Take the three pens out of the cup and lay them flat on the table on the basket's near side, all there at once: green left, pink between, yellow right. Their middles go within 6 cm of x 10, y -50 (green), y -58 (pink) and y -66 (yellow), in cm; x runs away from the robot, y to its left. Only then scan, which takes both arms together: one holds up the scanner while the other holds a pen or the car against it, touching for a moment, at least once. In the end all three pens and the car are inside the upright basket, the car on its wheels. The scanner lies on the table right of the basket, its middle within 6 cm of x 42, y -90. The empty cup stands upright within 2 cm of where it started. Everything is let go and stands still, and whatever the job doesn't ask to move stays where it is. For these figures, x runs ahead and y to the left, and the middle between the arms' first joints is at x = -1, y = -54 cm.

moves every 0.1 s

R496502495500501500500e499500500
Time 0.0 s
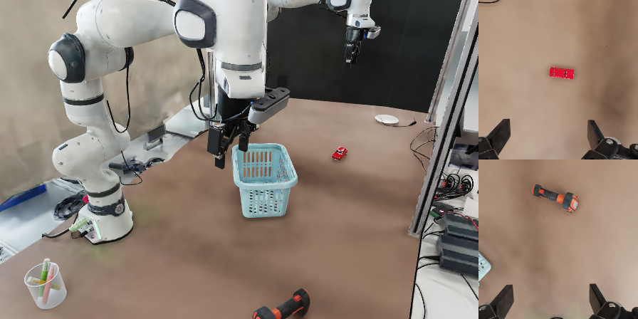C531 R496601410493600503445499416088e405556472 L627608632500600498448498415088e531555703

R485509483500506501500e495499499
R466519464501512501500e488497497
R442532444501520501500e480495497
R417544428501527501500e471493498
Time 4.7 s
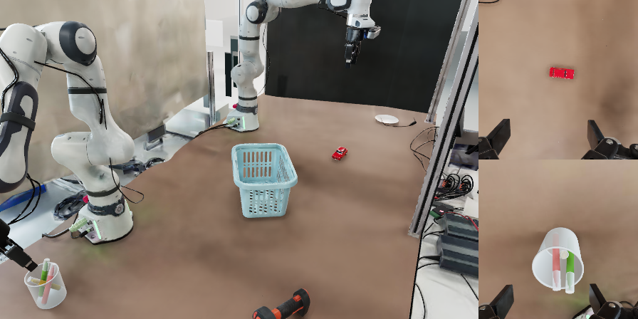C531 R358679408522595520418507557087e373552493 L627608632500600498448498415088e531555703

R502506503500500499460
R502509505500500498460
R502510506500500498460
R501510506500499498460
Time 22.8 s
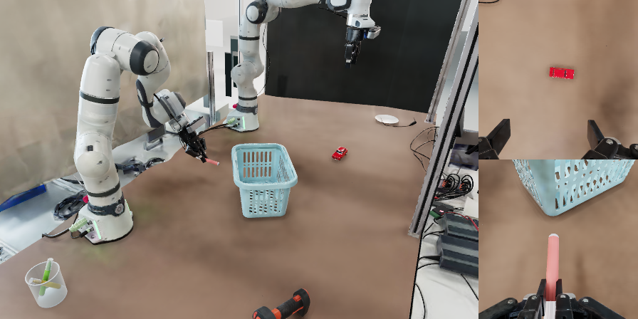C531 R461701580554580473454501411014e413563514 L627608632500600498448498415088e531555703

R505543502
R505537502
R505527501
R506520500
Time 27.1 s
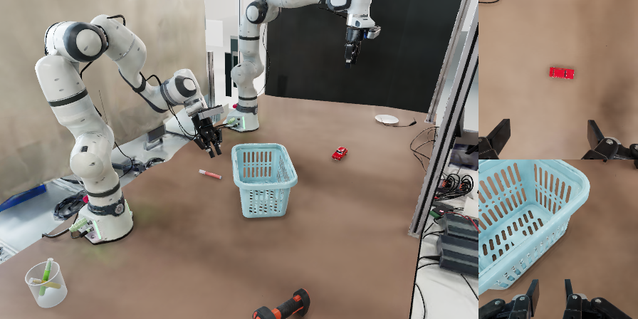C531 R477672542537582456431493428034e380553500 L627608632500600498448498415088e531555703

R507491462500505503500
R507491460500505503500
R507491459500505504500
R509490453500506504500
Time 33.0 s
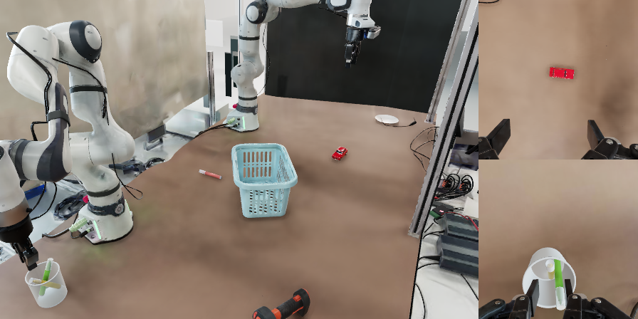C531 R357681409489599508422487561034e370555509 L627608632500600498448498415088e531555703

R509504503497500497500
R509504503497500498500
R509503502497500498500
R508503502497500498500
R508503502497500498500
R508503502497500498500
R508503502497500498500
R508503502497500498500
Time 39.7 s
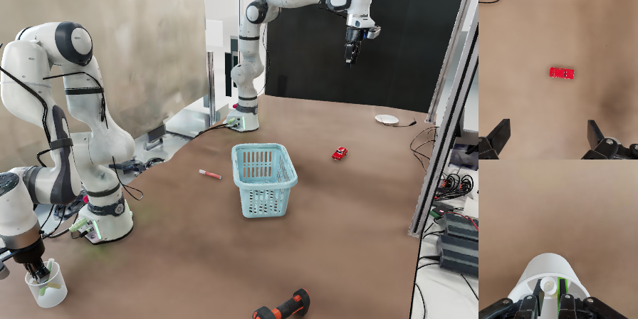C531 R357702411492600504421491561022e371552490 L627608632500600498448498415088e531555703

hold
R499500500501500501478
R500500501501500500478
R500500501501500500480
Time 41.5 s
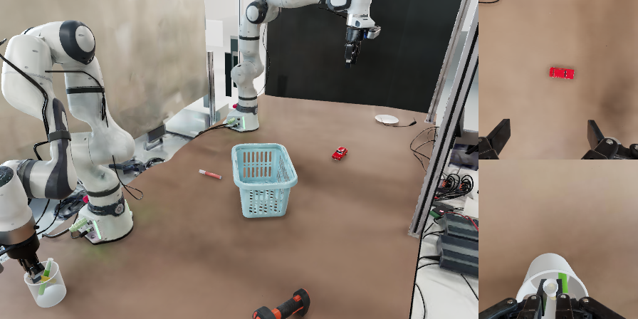C531 R356694409490599507420488559015e370553497 L627608632500600498448498415088e531555703

R502454488498502498490
R499445484498501498490
R498440481
R499441482498500497490
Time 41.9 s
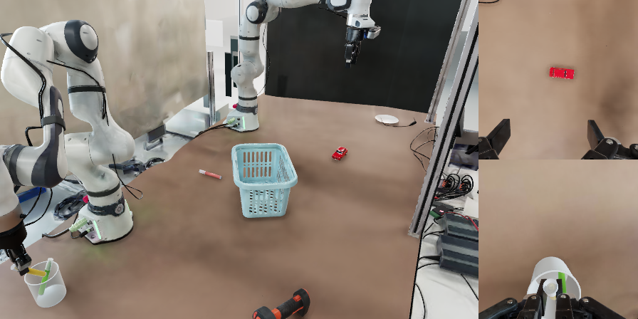C531 R354680404489599506422488561015e369554504 L627608632500600498448498415088e531555703

R500445484499500497490
R502454489
R503462492
R505476496
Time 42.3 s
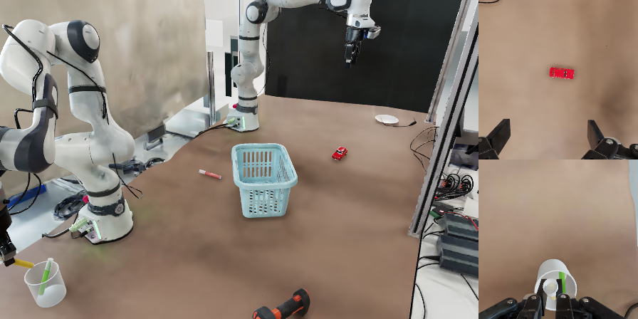C531 R352667400490599506422488561015e369555507 L627608632500600498448498415088e531555703

R506486499
R506493501
R507496502
R507496502
R507496502
R506496502
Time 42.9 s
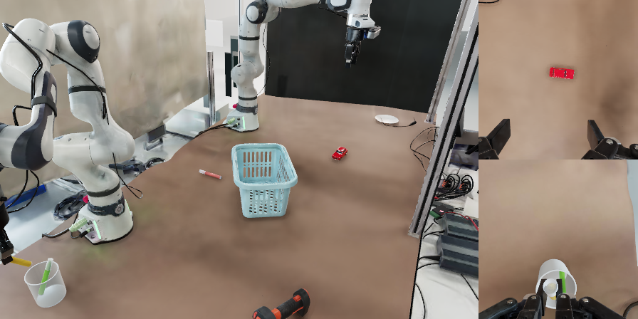C531 R353666399490599506422488561015e369555507 L627608632500600498448498415088e531555703

R506496502
R505496502
R504496502
R504496502
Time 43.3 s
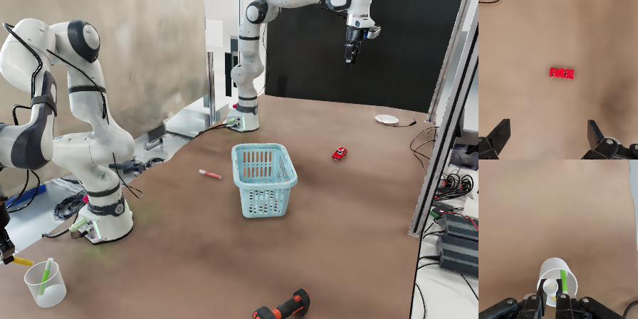C531 R353665400491599506422489561015e369555508 L627608632500600498448498415088e531555703

R503496502
R502497501
hold
hold
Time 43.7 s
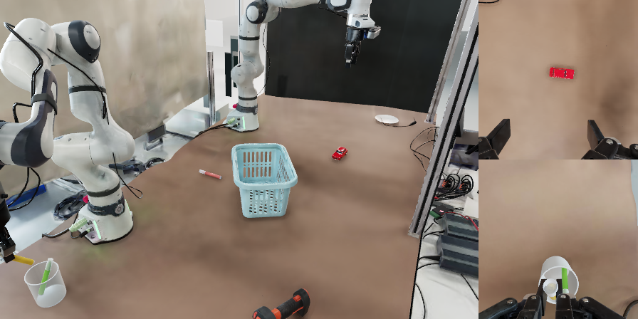C531 R354664400492600505421490561015e368556509 L627608632500600498448498415088e531555703

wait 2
R503501500500498501490e500500500
R512501497501492502490e500499497
R527501492502483504490e499498492
R546502488503472507490e498497487
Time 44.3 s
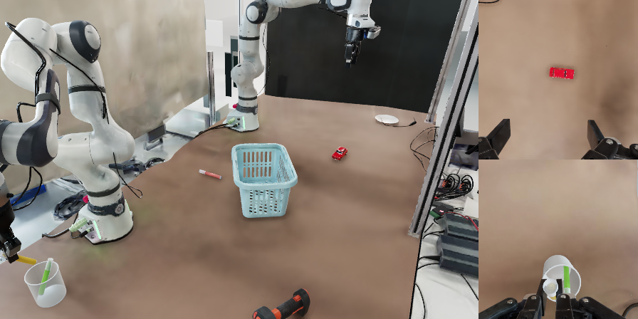C531 R359664399490599505416489553015e368556508 L627608632500600498448498415088e531555703

R564503486504462510490e499495480
R579504486505452513490e501494474
R592506490505444516490e504493469
R603507497505436519490e508493467
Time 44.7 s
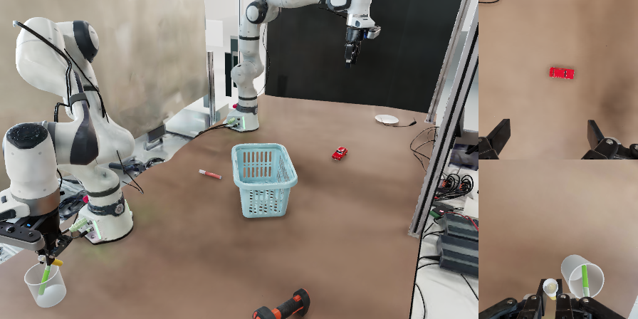C531 R385663396478598501403478506015e368554503 L627608632500600498448498415088e531555703

R614507507505430521490e512493466
R622506521505425523490e517493467
R627506536504422524490e521494470
R628505552502419525490e525494474
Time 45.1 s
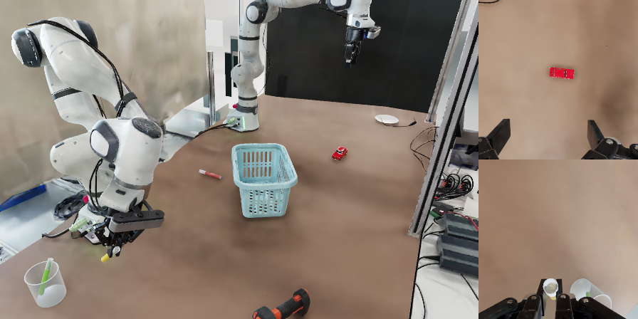C531 R424665405465592482432462437015e371553496 L627608632500600498448498415088e531555703

R625506569501418526490e528495479
R618506585499418527490e529496484
R579505561498443520490e524497488
R571505570497444519490e524498493
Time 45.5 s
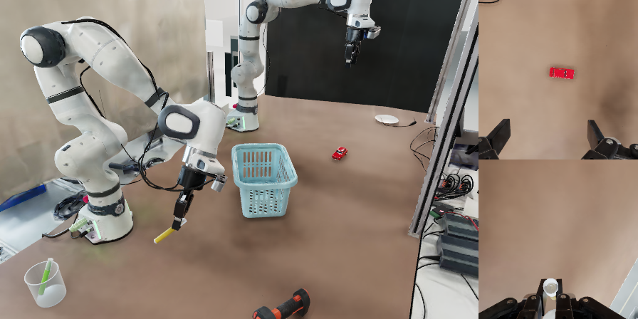C531 R457666432470584455503454411015e376552493 L627608632500600498448498415088e531555703

R566506581496440520490e523499497
R567507604494433522490e523499501
R560508622492431521490e523500504
R546509625490434520490e521500506
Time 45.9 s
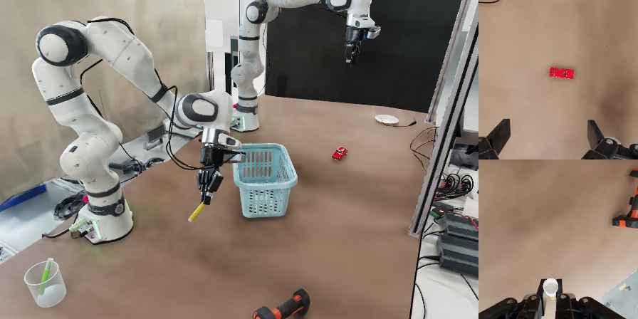C531 R474668464490577437565457437015e380552493 L627608632500600498448498415088e531555703

R531508615490440518490e518501508
R520508600490448515490e516501508
R512507583491457512490e514501508
R508506563492467509490e513501507
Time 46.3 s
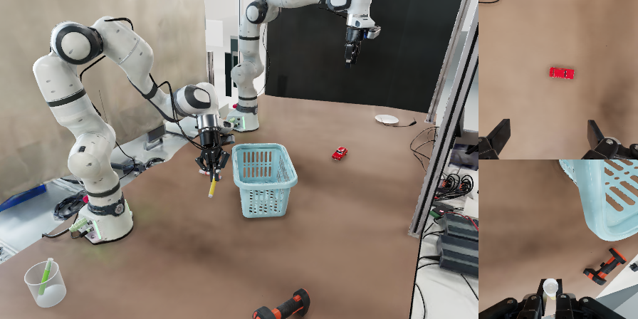C531 R478670496515571432592466484015e382552495 L627608632500600498448498415088e531555703

R507504541494478506490e512501505
R508503521496487504490e511501503
R509503507498494502490
R509502501499497501490
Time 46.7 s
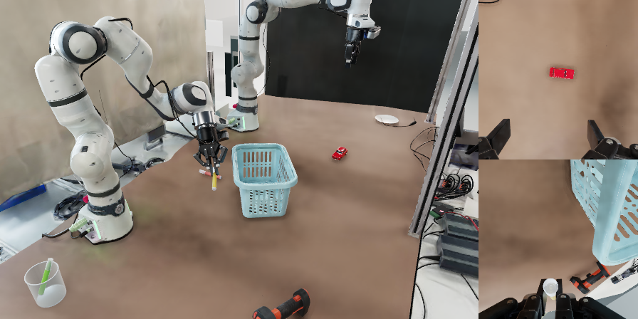C531 R478670504521570432595469497015e383552496 L627608632500600498448498415088e531555703

R508502500
R508502500
R508502500
R508502500
R508502500
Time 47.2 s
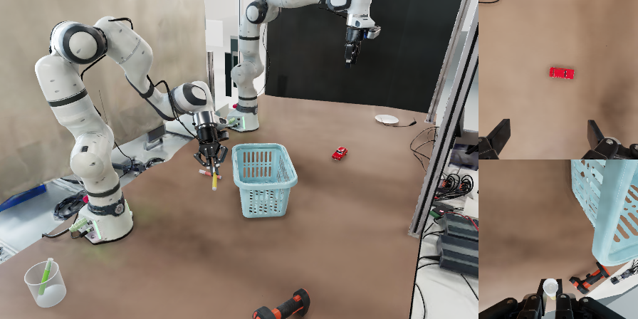C531 R478670504521570432595470498015e384552496 L627608632500600498448498415088e531555703

R508502500
R507503499
R505503500
R503503500
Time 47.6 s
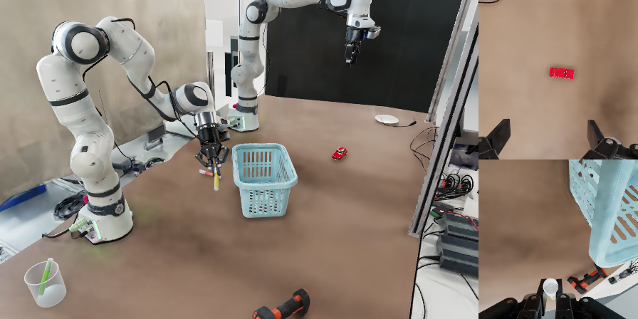C531 R480670504521569431595470499015e385552497 L627608632500600498448498415088e531555703

R502502501
hold
hold
hold
R497503507500496500490
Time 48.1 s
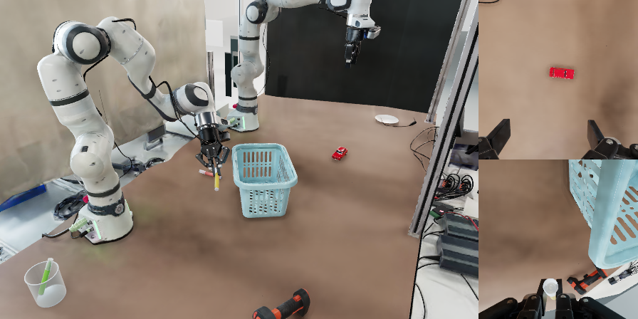C531 R480671504521569431595470499015e385552497 L627608632500600498448498415088e531555703

R492506513499492502490
R485512525499486504490
R478516533498481505490
R472519537497478506490
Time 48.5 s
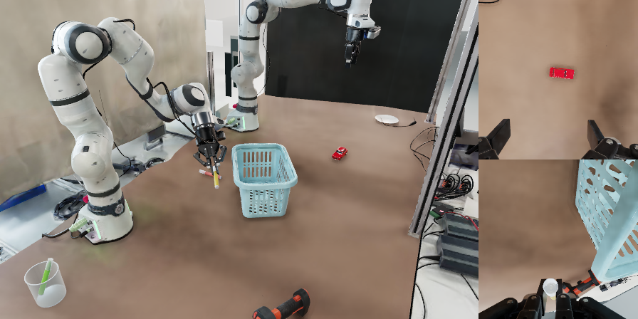C531 R477673511527569433596474511015e385552497 L627608632500600498448498415088e531555703

R470520537497477506490
R475516528497481505490
R476516527497481504490
R477517528496480505490
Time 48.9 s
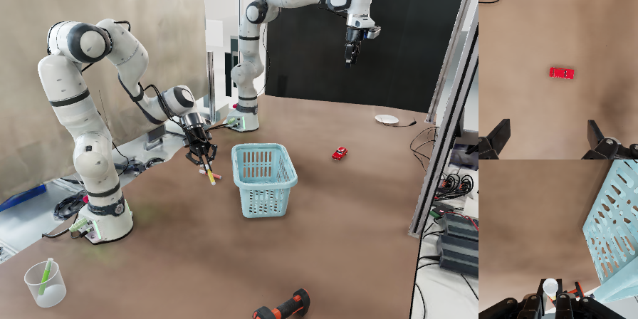C531 R470678522536568437593479531015e384552499 L627608632500600498448498415088e531555703

R479515524497483504490
R477517527496482504490
R476518529496480504490
R479516525496483504490
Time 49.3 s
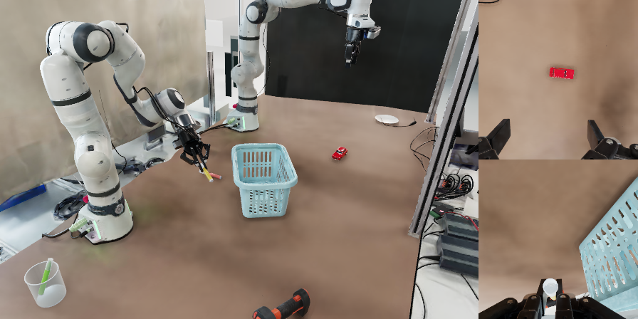C531 R464682531545567441586484548015e384553500 L627608632500600498448498415088e531555703

R477517527496482504490
R476518529495481504490
R479516525496483503490
R476518528495482503490
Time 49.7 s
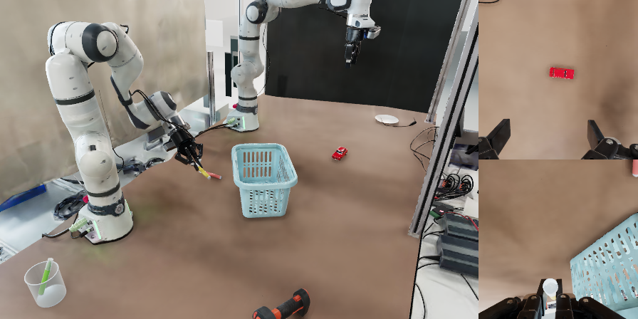C531 R459686540553566447577489563015e386553503 L627608632500600498448498415088e531555703

R476519530494481502490
R478517526495483502490
R478519529495484502490
R479521531495484501490
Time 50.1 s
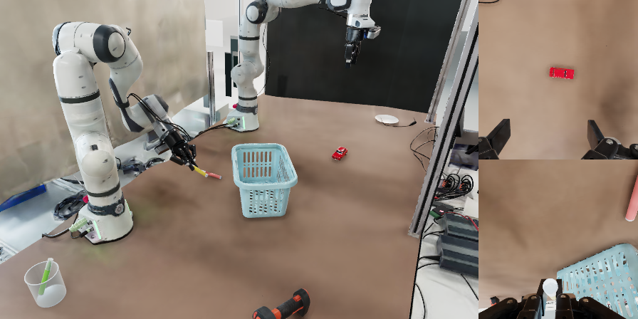C531 R453690548561565454564495577015e390554507 L627608632500600498448498415088e531555703

R482519530495485500490
R485526531495487499490
R489532531496488499490
R492534529497490499490
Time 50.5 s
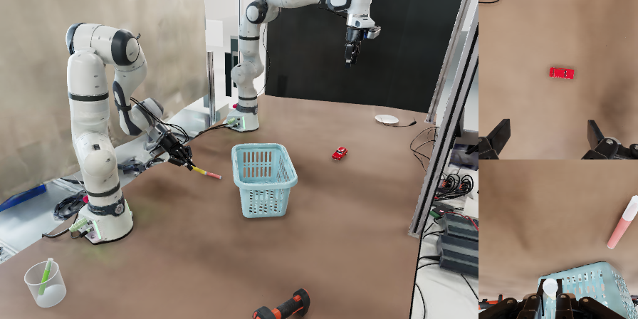C531 R449696558568562461550498586015e398558513 L627608632500600498448498415088e531555703

R499540523498494500490
R506544518
R509541512
R509537508
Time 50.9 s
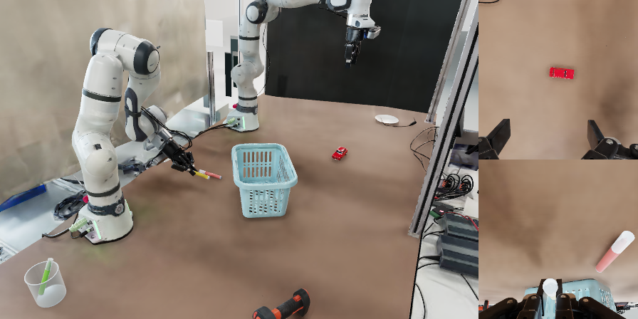C531 R451707563570562464546500589015e410565521 L627608632500600498448498415088e531555703

R506531504
R503524502
R500517501
R498512501
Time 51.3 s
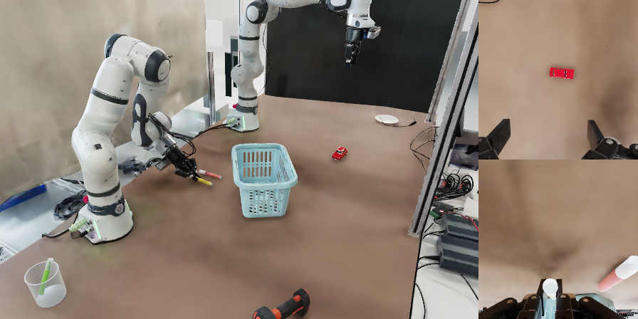C531 R453715563569562463547501588015e417571526 L627608632500600498448498415088e531555703

R497506502
R497502502
R498500501501500499519
R498499500501500498519
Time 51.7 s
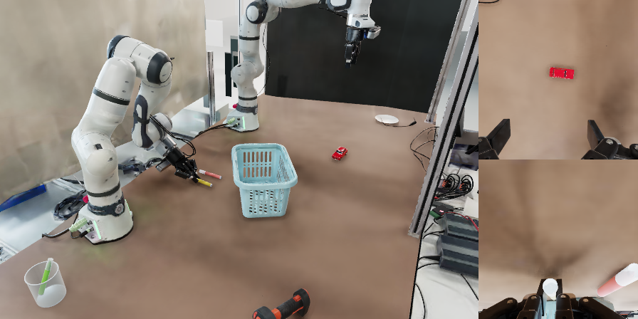C531 R453716564569562463547501588019e418572527 L627608632500600498448498415088e531555703

R498499500501500498519
R498499499501500499511
R497499499
R497499499
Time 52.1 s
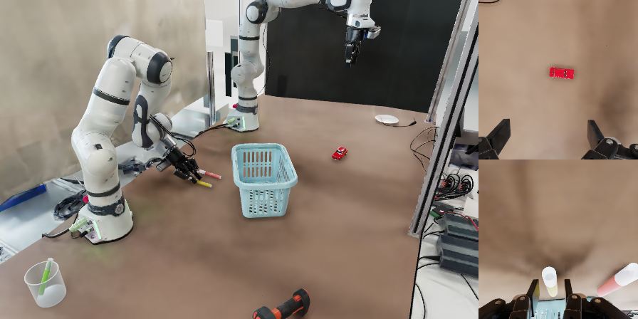C531 R453716564569562463547501588034e418572527 L627608632500600498448498415088e531555703

R497499499
R497499499
R497499499
R497499499
R498499499
R499499498
R497487499
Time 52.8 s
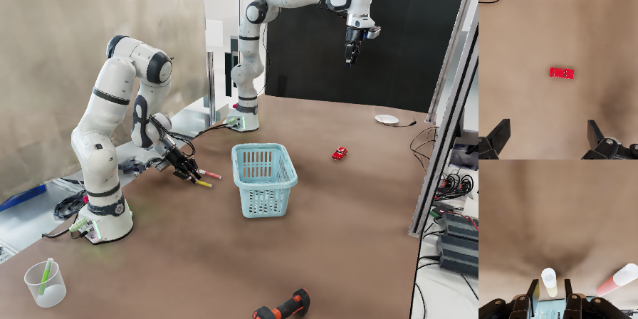C531 R453716564569562463547500588034e417571527 L627608632500600498448498415088e531555703

R495475500
R493459501
R491446500
R495433490499503500500
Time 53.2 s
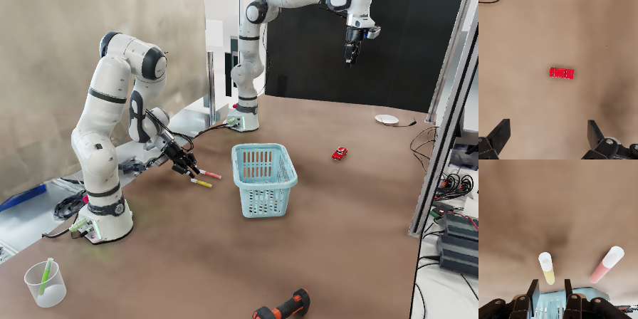C531 R451708566569562463548499588034e412567524 L627608632500600498448498415088e531555703

R500425480500507500500
R509435466501512501500
R515448457502515501500
R516463454502515502500
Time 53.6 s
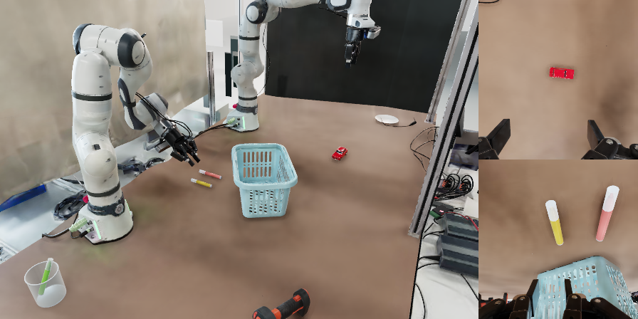C531 R454691560564562455559497580034e399558513 L627608632500600498448498415088e531555703

R516475451503516502500
R516481451503518502500
R514485455503517502500
R515485456504517503500
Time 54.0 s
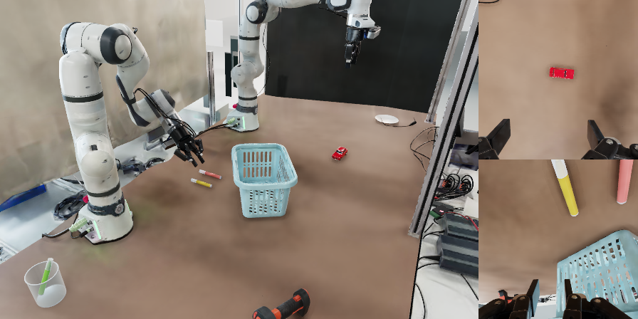C531 R459685548555563446573494568034e393555507 L627608632500600498448498415088e531555703

R515485456504518502500
R514486459504516502500
R514486458504517502500
R514486457505518502500
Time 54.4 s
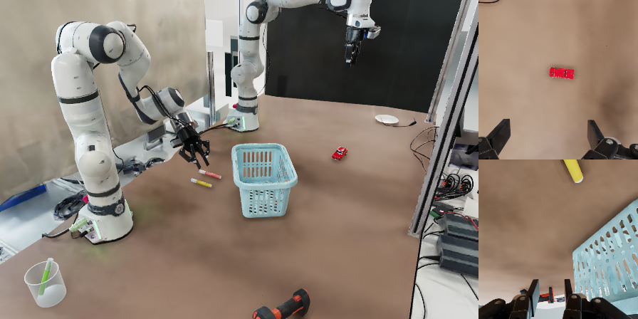C531 R465681536545565438585492553034e390554504 L627608632500600498448498415088e531555703

R512487460505517501500
R513486458504517501500
R512487460504516501500
R511488463504515501500
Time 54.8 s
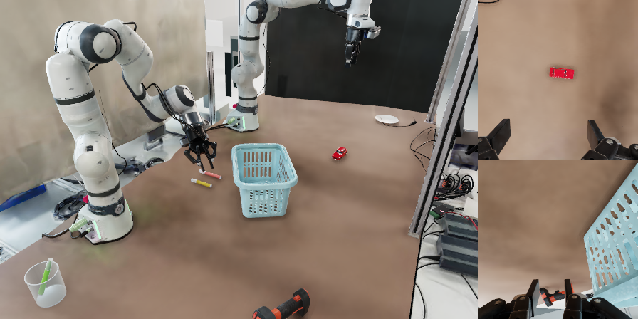C531 R470678525534567434593489536034e389553501 L627608632500600498448498415088e531555703

R509489468503514501500
R507490474503512501500
R505491479502510501500
R503491484502508501500
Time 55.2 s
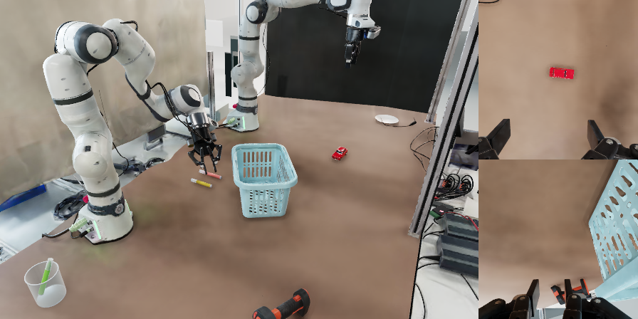C531 R473676517527568432596487525034e388553499 L627608632500600498448498415088e531555703

R502492487502506502500
R501492489501506502500
R501493490501505502500
R501493490501505502500
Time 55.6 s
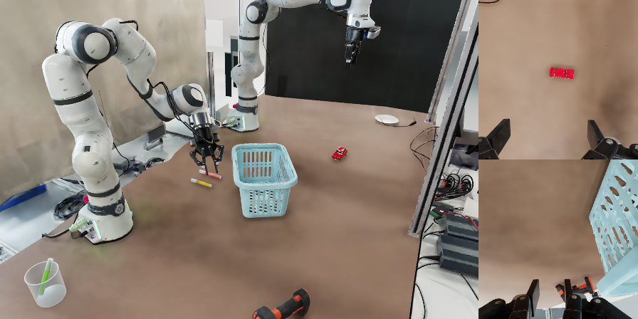C531 R475675514524569432597486520034e388553499 L627608632500600498448498415088e531555703

R501493489501506502500
R501493490501505502500
R500494493501504502500
R499495495501503502500
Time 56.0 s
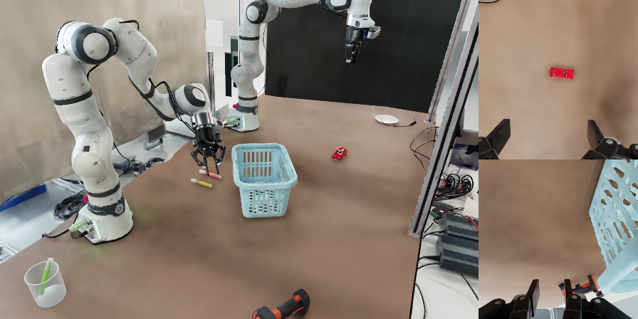C531 R476674512522569431598486517034e388553498 L627608632500600498448498415088e531555703

R497495497
R497495497
R497495497
R497495497
R497496497
R498496498
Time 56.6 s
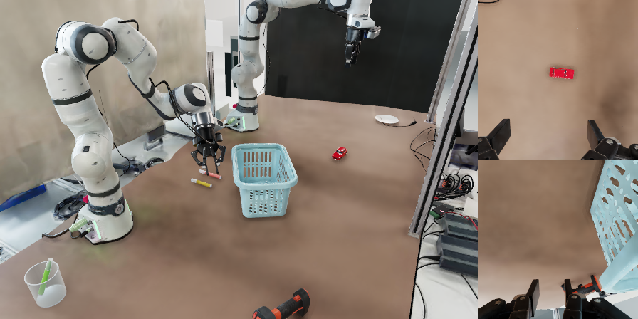C531 R475674512520570431598486515034e388553498 L627608632500600498448498415088e531555703

R499497499
R499498500
R499498500
R499498496500501501500e499500500
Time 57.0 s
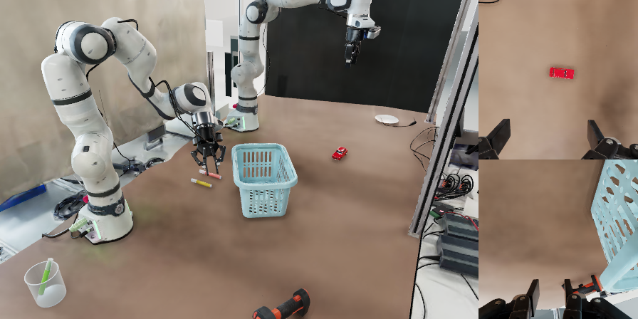C531 R475674511520570431598486514034e388553498 L627608632500600498448498415088e531555703

R501499484500507500500e501500499
R502500465502516499500e504500497
R503502442504527498500e507500494
R500503422505538496500e510500490
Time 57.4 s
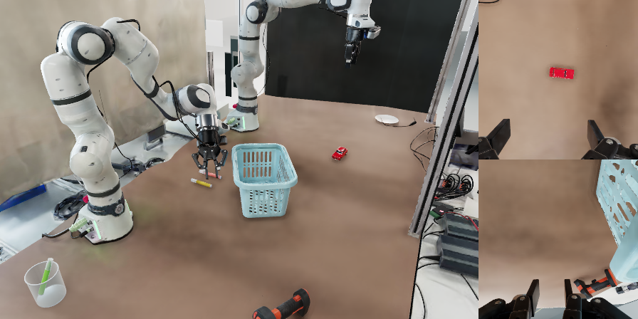C531 R475673500509571430599486498034e388552497 L627608632500600498448498415088e531555703

R494505404506547494500e512500487
R483506392506556493500e512500484
R469507384505563492500e511500482
R453506381504570491500e509500479
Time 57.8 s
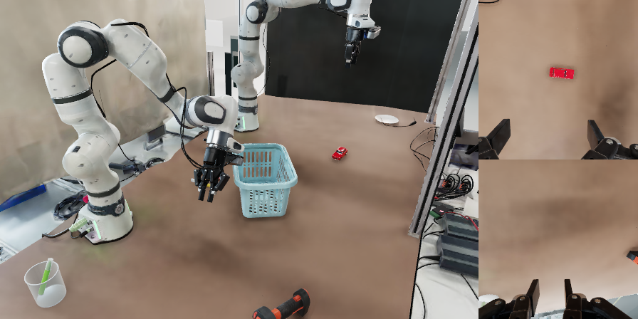C531 R470675466475576440581483444034e391552492 L627608632500600498448498415088e531555703

R437507383503575490500e506500477
R422507390501579490500e502500475
R408506400500582491500e498500475
R397506414499584492500e493500476
